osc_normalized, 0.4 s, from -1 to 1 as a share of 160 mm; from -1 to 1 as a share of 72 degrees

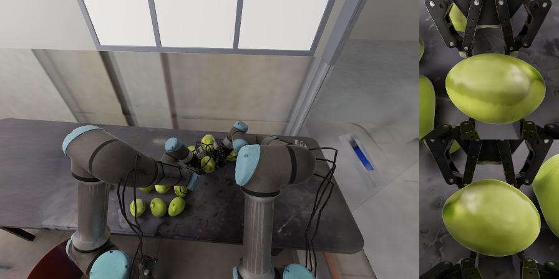R 597 -12 18, -18 43 -88, 92 39 0, 49. L 557 61 19, 19 -43 -88, -92 -39 0, 50. Camera -102 -17 949, 70 4 -71, 6 -100 1

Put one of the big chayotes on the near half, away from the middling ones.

[-0.007, 0.010, 0.004, 0.000, 0.000, 0.000, -0.13, 0.007, -0.013, -0.003, 0.000, 0.000, 0.000, -0.15]
